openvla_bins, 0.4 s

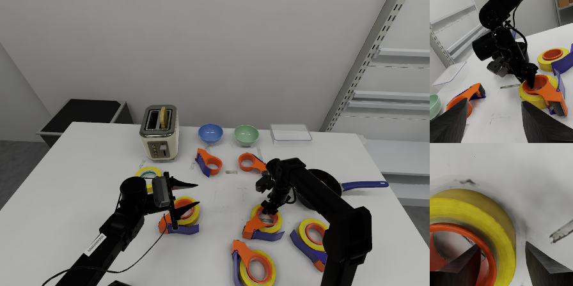R 230 268 822, -6 76 65, 74 -40 54, 42. L -62 160 641, 94 -13 33, 24 91 -35, 49. Camera 802, 2 -70 -72

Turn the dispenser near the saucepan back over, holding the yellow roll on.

128 128 128 128 128 130 127 128 128 128 128 128 128 141
